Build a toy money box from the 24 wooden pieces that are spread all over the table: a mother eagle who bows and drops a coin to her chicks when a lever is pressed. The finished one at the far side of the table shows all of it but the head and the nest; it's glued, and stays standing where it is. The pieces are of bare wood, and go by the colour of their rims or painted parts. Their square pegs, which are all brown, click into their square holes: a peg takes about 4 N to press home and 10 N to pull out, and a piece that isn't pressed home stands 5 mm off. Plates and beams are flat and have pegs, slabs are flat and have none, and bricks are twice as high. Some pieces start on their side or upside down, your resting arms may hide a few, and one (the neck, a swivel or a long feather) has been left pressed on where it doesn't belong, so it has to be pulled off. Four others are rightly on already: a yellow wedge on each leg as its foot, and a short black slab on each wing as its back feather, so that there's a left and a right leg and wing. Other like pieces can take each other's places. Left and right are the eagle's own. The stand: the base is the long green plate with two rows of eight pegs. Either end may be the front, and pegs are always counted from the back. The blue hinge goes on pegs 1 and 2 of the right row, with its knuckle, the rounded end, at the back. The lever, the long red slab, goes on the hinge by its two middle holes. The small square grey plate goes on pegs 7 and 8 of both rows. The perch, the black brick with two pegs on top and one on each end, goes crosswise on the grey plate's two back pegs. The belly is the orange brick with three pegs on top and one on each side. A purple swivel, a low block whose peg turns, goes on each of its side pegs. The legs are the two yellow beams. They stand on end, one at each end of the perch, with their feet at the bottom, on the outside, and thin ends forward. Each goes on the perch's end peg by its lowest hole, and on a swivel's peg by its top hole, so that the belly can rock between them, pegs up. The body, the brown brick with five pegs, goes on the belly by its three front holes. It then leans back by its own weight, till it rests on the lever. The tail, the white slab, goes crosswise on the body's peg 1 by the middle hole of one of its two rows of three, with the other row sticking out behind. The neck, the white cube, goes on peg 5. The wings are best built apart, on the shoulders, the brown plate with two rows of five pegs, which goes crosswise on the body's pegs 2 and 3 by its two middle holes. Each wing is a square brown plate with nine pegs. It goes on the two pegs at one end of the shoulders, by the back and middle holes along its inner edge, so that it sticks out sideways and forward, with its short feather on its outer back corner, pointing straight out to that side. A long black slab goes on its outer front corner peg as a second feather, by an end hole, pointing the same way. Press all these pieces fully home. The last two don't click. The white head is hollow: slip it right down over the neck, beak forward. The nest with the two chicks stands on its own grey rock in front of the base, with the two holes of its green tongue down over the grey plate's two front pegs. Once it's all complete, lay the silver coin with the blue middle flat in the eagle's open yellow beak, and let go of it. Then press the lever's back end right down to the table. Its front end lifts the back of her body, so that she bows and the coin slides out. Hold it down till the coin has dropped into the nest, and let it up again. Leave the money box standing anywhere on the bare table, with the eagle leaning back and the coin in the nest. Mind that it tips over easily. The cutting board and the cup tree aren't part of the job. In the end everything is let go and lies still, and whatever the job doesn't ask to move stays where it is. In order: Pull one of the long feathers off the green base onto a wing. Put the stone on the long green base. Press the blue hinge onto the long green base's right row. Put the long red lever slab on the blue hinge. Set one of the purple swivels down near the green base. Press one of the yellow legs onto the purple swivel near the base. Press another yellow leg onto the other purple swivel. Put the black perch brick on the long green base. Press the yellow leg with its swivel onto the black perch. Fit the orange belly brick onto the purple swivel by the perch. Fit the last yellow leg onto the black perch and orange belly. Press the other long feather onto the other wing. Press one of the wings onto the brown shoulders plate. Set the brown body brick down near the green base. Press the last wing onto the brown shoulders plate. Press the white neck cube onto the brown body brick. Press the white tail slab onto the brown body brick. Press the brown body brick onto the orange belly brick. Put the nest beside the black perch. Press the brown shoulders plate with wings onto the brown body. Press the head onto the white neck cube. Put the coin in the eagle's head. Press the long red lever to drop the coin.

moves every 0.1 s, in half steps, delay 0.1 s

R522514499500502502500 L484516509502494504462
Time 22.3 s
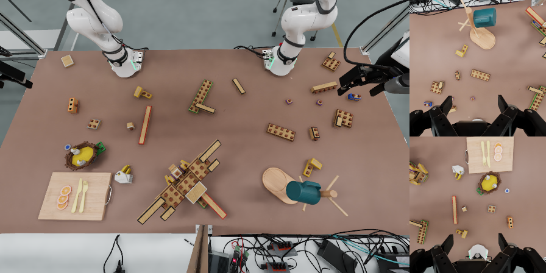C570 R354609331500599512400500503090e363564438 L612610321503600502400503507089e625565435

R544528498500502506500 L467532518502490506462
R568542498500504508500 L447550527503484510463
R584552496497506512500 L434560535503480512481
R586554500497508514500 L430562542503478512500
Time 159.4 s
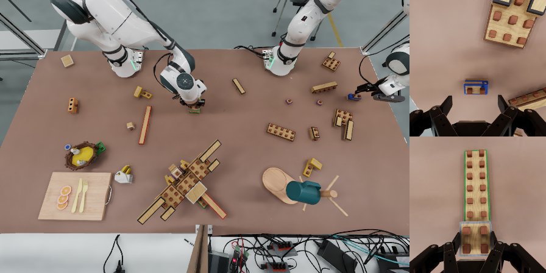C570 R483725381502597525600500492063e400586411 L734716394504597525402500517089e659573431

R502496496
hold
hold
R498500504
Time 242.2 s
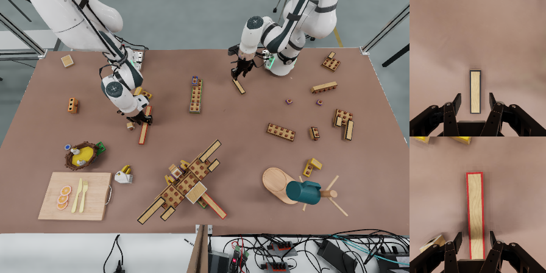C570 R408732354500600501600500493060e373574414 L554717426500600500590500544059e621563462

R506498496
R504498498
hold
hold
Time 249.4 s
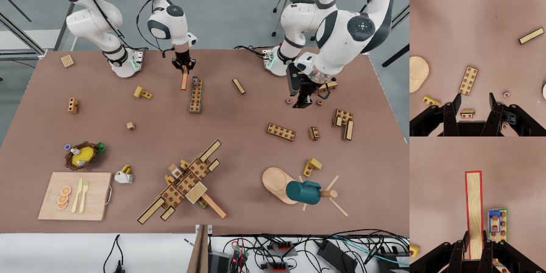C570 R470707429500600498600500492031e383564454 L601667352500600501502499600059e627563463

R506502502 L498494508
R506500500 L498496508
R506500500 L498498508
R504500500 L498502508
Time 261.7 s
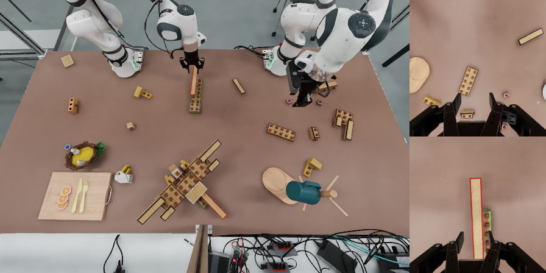C570 R482705429501600499600499492053e388567443 L600666353500600500501500600059e627563464

R458474460498534506506 L531538530506454502500
R443478445494542508500 L538548538506446502500
R431490438489548509500 L542552540506444500500
R425498440489554511500 L544550540504442500500
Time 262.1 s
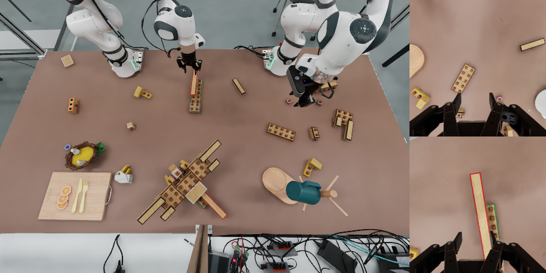C570 R477703424498600500597502477060e386566446 L603670356498600504482496598059e627563464

R423502444489558511500 L544548540504442500500
R425502446491558510500 L542548540502442500500
R427498448492558508500 L542546542502442498500
R428496450492558508500 L544546544502442498500
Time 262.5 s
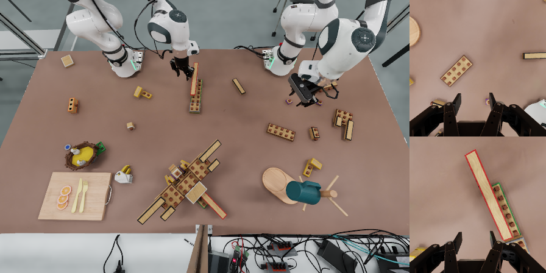C570 R466704416492600498588507452060e383564451 L609677360496600508455491589059e627563464

R428494454490558507500 L544544544502442496500
R428492456490558507500 L544542544502442496500
R428490460490558507500 L544542544502442496500
R426490462490558507500 L542542546502442494500
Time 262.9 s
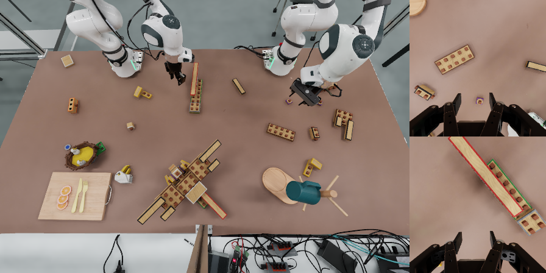C570 R455704409487599499570508430060e381564454 L614684365494599512433488573059e626563464

R428490464490558507500 L542542546504442494500
R428492468490558507500 L542544546504442494500
R429494472490558507500 L542544544504442492500
R429496474492558508500 L542544544504444492500
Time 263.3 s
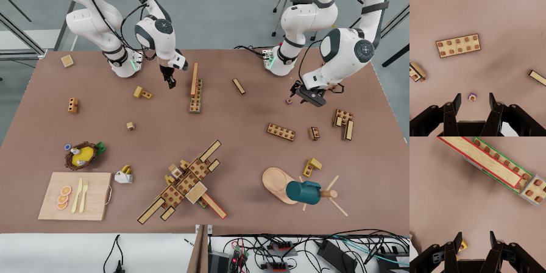C570 R445703405483599500547508412060e379563459 L619690370492599515415486551059e626563464

R431498478492558506500 L542546544504444492500
R431500480492558506500 L540548544504444492500
R433502483492558506500 L540550542507442490500
R433504486492558508500 L540550542507442490500
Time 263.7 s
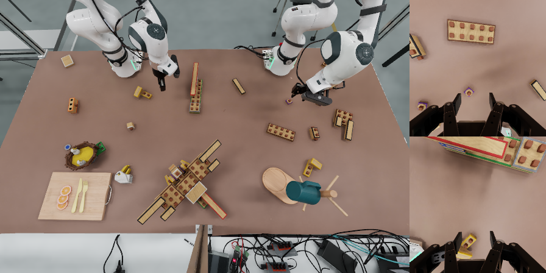C570 R435703402480598503521507402060e378563462 L624696375491598517404486525059e625563464

R435506489492558508500 L540552542509444490500
R436508493492558508500 L540554542509444490500
R438512497492558506500 L538556542511444489500
R438516499492558506500 L536558540511444489500
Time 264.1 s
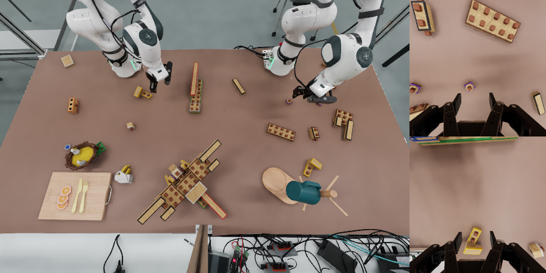C570 R426705401478597506496505400060e378564464 L629701380489598519401489501059e625563462

R440522501494554506500e494500500 L528558538509448488500
R448526501494548506500e496498492 L522554533509454490500
R458528502494540504500 L517548529507460490500
R476522501494528502500 L511534523504472492500
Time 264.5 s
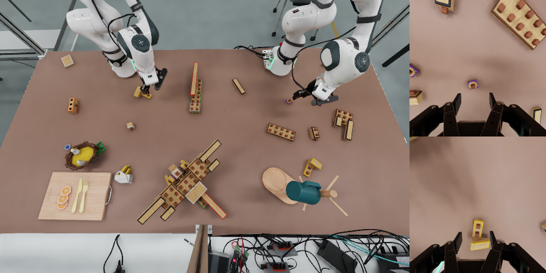C570 R416708402477597511466503406060e378564465 L633709384488597522404494473059e626562456

R488524501496518502500 L509530518502478494500
R496524500496514500500 L505528516502482494500
R500526500496510500500 L505526516500484494500
R500528500498508500500 L505526518500486494500
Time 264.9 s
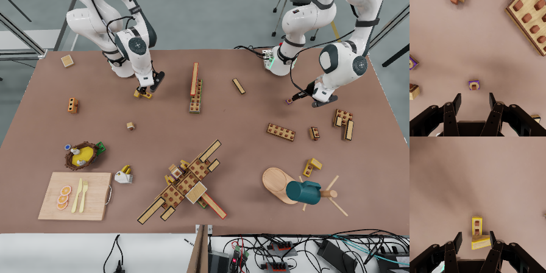C570 R412711402477597512457501410060e378564465 L634712385487596523407497463059e626562452

R502530502500508500500 L505526518500486494500
R504532502500506500500 L505524518500486496500
R506534502500506498500 L505524518500486496500
R508532502 L505520516500490496500
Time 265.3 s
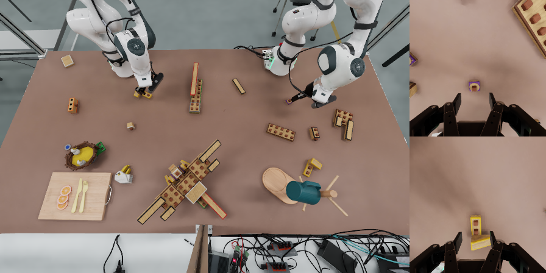C570 R410712402477597511454499411060e378564465 L634715386487596524409498459059e627562450

R510528503 L505516516500492496500
R512522503 L503512514498494496500
R514518501 L503510512498496496500
R514516501 L503508512498496496500
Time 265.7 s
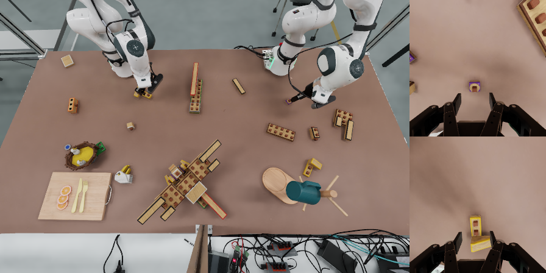C570 R409714403477597511453499412060e378564463 L634716387487596524410498456059e627563448

R514516501 L503508512498496496500
R512516501 L503506512
R510514503 L503504510
R508508500 L502500506
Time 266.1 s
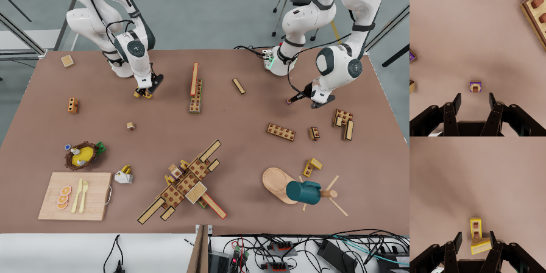C570 R410715402478597511453499412060e378563462 L634717387488596524410499455059e627563448

R508502498
R506496496 L500494500
R502494494 L500494498
R498494494 L500494498
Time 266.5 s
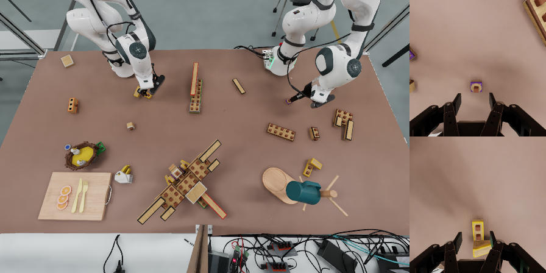C570 R412717403478597512453500412060e379563458 L635718388488596524411500455059e627563448

R494496498 L500494498
R494496500 L500494500
R494496500 L500496500
R494496500
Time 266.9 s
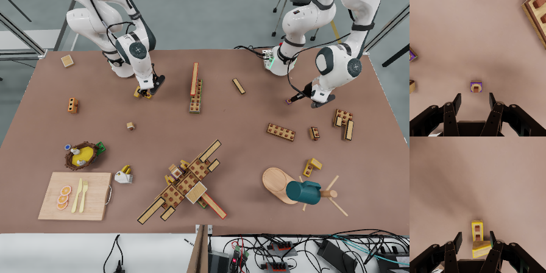C570 R412717403478597512453500412060e379563458 L635717388488597523411500455059e627563449

R494496500 L498500504
R496496500 L498500504
R498496500 L498500504
hold
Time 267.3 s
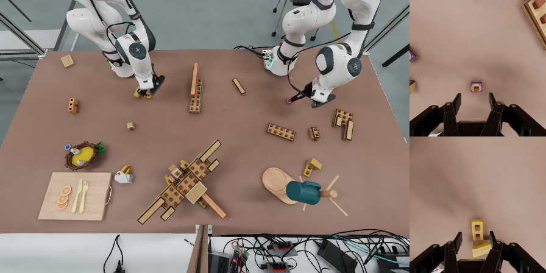C570 R411717403478597512453501412060e379563458 L635717388488597523411500455059e627563449

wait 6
L496524504
L494546508
L494550508500502500500
L492560508
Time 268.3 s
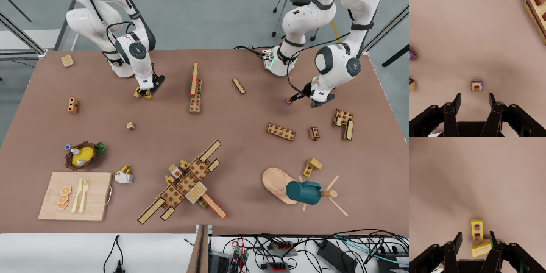C570 R411716402478597512453500412060e379563458 L635718389488597523411500455059e627563448

L492562506
L492560502500504502500
R500502504 L492554502
R500502504 L492548500
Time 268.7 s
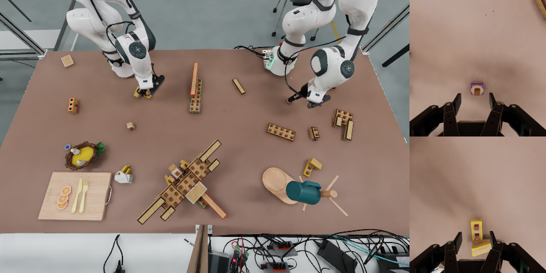C570 R411716402478597512453500412060e379563459 L634724391489597523411500455059e628563443

L492544500
L494540500
L494538500
L494538500
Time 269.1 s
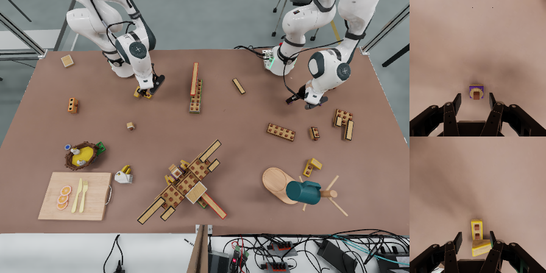C570 R411716402478597512453500412060e379563459 L633727391489597523410500455059e630564439

L494538500
L494534500
L496528500
L496524498
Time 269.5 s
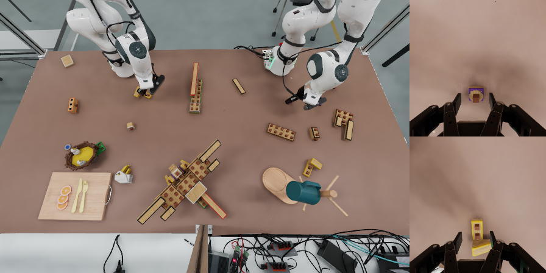C570 R411716403477597512453500412060e379563459 L633730392488597523410500455059e631565436

L496520496
L496520496
L496520496
L498518498
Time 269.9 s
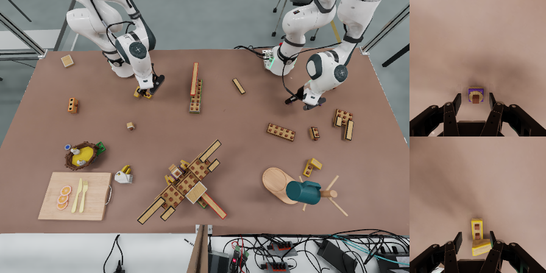C570 R411716403477597512453500412060e379563459 L633731392489597523410500456059e631565435

L498514498
L500508498
L502502494
L502498492
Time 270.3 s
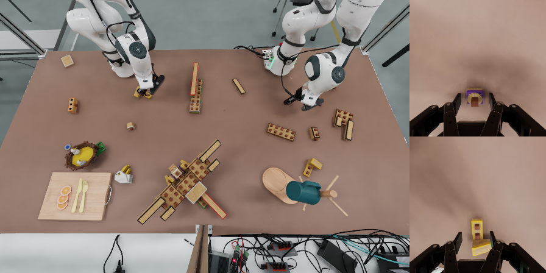C570 R411716403477597512453500412060e379563459 L632733393488597523410500456059e632566432

L504496492
L504496496
L502496500
L502498502
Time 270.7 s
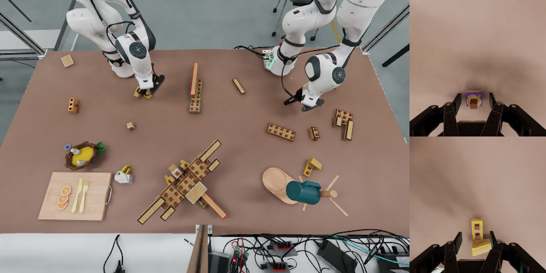C570 R411716403477597512453500412060e379563459 L632733391488597522410499457059e632566431

L502498504
L502498504
L500498504
L500498502
hold
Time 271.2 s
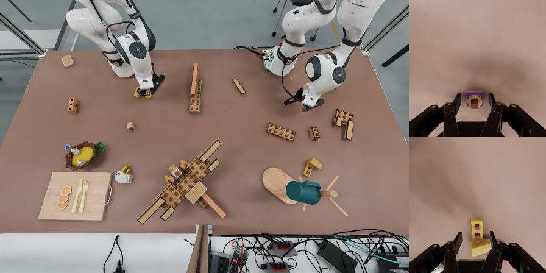C570 R411716403478597512453500412060e379563459 L633733391488597523410499457059e632566431

hold
L500498500500502500494
L500498500500502500494
L500498500500500498494
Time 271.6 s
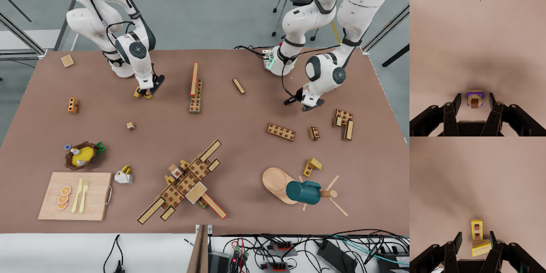C570 R411716403478597512453500412060e379563459 L633733392488597523410499457056e632566431

hold
hold
hold
hold
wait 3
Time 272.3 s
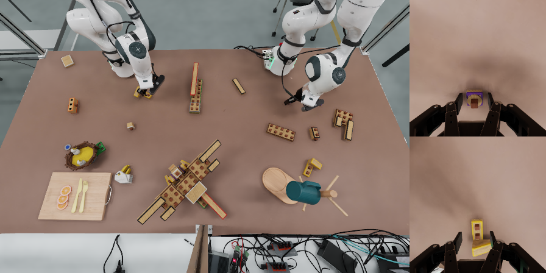C570 R411716403478597512453500412060e379563459 L633733392488597523410499457053e632566431

L500498500500500500494
L500498500500500500494
L500498500500500500494
hold
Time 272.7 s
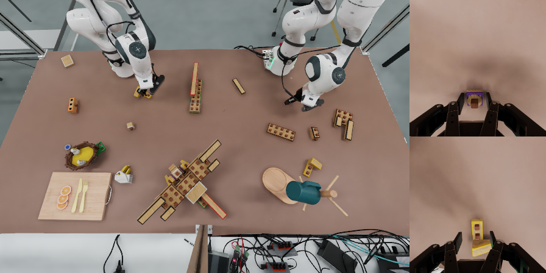C570 R411716403478597512453500412060e379563459 L633733392489597523410500457047e632566431

hold
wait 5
L500500500500500500494
L500500500500500500494
L500500500500500500495
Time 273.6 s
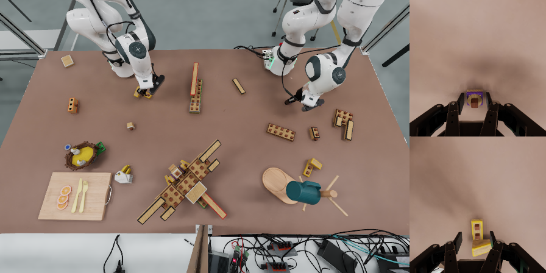C570 R411716403478597512453500412060e379563459 L633733392489597523410500457044e632566431

hold
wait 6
L500500500500500500494
L500500500500500500494
L500500500500500500494
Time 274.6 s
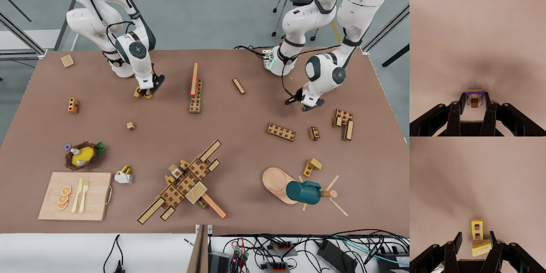C570 R411716403478597512453500412060e379563459 L633733392489597523410500457039e632566431

hold
hold
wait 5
L500500500500500500464
L500500500500500500464
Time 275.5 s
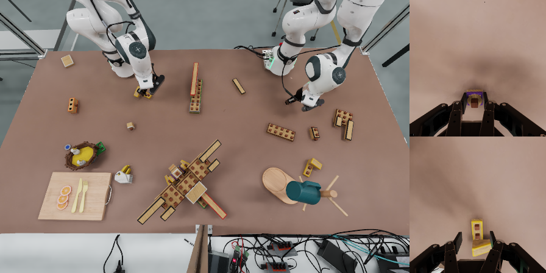C570 R411716403478597512453500412060e379563459 L633733392489597523410500457036e632566431

L500500500500500500466
L500500500500500500470
L500500500500500500470
L500500500500500500470
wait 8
L500494500
L500488500
L500474500
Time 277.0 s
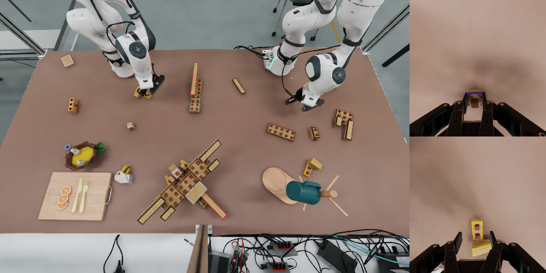C570 R411716403478597512453500412060e379563459 L633732392489597523410500457031e632566432

L500462500
L497452476
L492448454
L471446440498496500490
